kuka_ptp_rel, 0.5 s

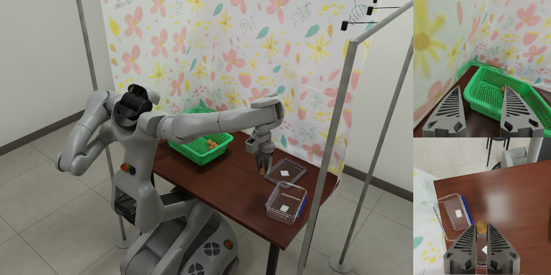R joints 82 -64 -164 -115 -13 44 61, 383 -352 147, 3 -11 -99, 12 99 -10, 31. L joints 142 -18 -8 -166 -16 30 -10, 351 260 149, 92 1 -38, 14 -94 30, 119. Camera -803 -996 1237, 63 53 -56, 64 -77 0

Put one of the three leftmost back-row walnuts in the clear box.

R: PTP_REL {A1 5.60, A2 -8.71, A3 -4.92, A4 8.23, A5 -5.59, A6 12.90, A7 2.37}
R: GRIP(0.0)
L: GRIP(119.1)
